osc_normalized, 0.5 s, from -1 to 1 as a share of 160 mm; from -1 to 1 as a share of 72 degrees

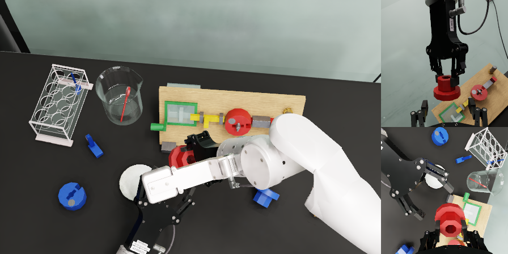R 507 9 230, 26 48 -84, 79 39 47, 34. L 474 42 189, 89 -36 28, -16 -83 -54, 71. Camera 192 -28 1007, 44 6 -90, 13 -99 0

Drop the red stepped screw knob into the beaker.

[0.001, -0.001, -0.003, 0.000, 0.000, 0.000, 0.36, 0.079, -0.031, 0.026, -0.009, 0.008, -0.006, -1.00]
